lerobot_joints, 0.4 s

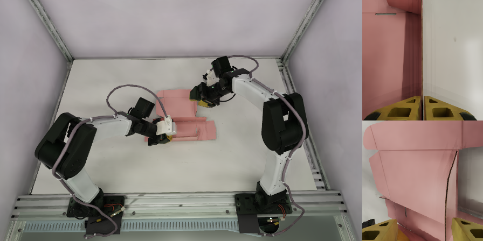R joints 19 113 85 -39 -33 28, 399 -74 105, 13 63 -77, -1 -77 -63, 43. L joints -30 100 49 -12 37 50, 261 39 37, 0 -69 -72, -100 -1 1, 1. Camera -112 -5 852, 49 -1 -87, -2 -100 0
{"right_j1.pos": 18.8, "right_j2.pos": 112.5, "right_j3.pos": 85.1, "right_j4.pos": -39.4, "right_j5.pos": -32.8, "right_j6.pos": 28.3, "right_grip.pos": 47, "left_j1.pos": -29.9, "left_j2.pos": 100.3, "left_j3.pos": 48.8, "left_j4.pos": -12.2, "left_j5.pos": 36.8, "left_j6.pos": 50.2, "left_grip.pos": 1}

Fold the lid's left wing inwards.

{"right_j1.pos": 19.4, "right_j2.pos": 113.0, "right_j3.pos": 85.5, "right_j4.pos": -39.0, "right_j5.pos": -32.6, "right_j6.pos": 29.0, "right_grip.pos": 47, "left_j1.pos": -29.9, "left_j2.pos": 100.3, "left_j3.pos": 48.8, "left_j4.pos": -12.2, "left_j5.pos": 36.8, "left_j6.pos": 50.2, "left_grip.pos": 0}
